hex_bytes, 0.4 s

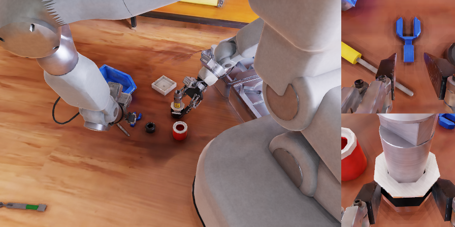R 26 837 744, -65 60 -47, -58 1 81, 52. L -151 814 685, 15 82 56, 97 0 -26, 32. Camera 867, 0 75 66, 100 0 0

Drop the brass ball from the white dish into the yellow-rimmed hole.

7AC7DE85A8057EF7E9E4C7767D78207FE802808AE1
